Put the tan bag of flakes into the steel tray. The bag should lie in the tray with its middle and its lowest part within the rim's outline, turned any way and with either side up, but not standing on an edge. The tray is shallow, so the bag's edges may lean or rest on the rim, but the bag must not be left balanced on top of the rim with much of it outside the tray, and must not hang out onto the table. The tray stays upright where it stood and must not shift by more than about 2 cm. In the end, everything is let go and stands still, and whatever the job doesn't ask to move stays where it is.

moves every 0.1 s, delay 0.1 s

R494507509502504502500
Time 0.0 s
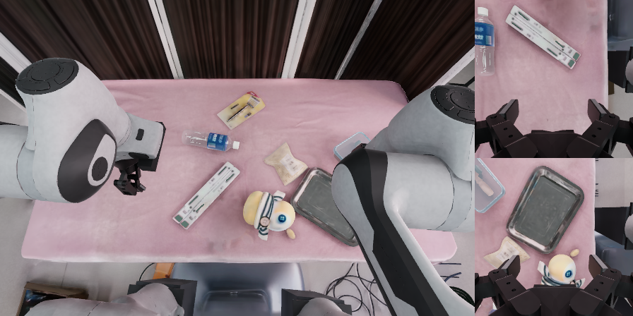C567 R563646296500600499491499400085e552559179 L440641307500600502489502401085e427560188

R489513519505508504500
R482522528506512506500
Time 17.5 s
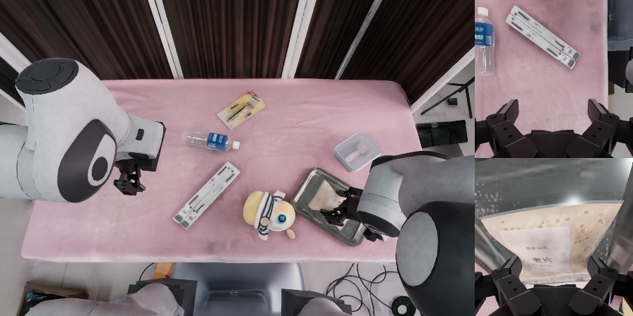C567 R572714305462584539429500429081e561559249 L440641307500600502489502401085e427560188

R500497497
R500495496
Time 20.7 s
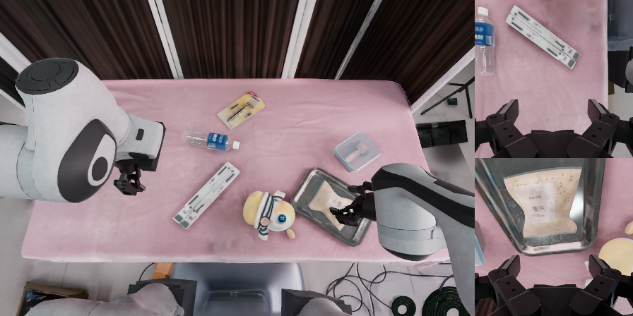C567 R572689301461584538429500429085e563552209 L440641307500600502489502401085e427560188

hold
hold
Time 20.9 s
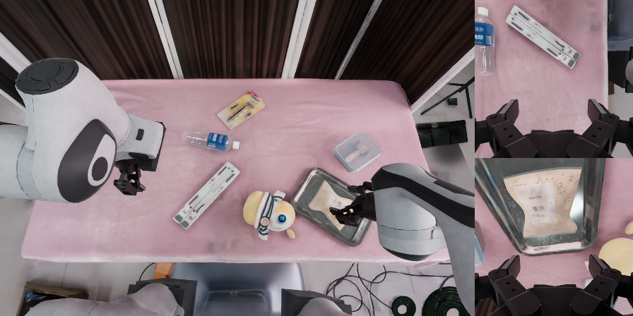C567 R572689301461584538429500429085e563552209 L440641307500600502489502401085e427560188

done
